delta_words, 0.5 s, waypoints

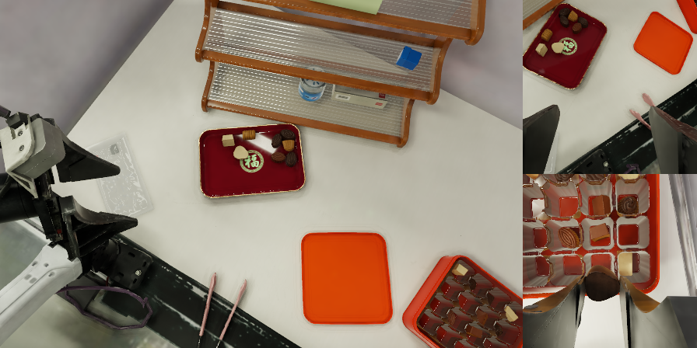R 396 658 -165, 47 72 51, 74 0 -67, 31. L -193 442 96, 84 44 33, 46 -24 -86, 86. Camera 761, 0 96 27, 100 0 0

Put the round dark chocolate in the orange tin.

R up 3 away 7 tipaway 2 ccw 2 tipright 1 close 5 L near 1 tipaway 0
